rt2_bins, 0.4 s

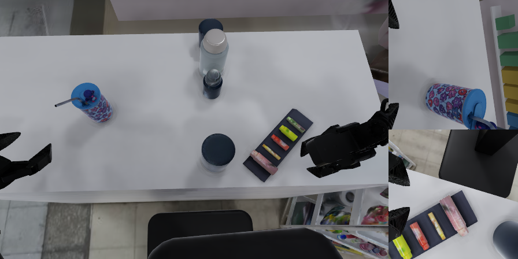R 270 -268 101, -6 17 -98, 96 27 -1, 32. L 369 443 85, 75 -31 -58, -36 -93 3, 95. Camera 163 30 716, 32 -1 -95, -3 -100 0

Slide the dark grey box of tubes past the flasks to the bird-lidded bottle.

0 123 156 119 131 127 146 168 128 128 128 128 128 128 0
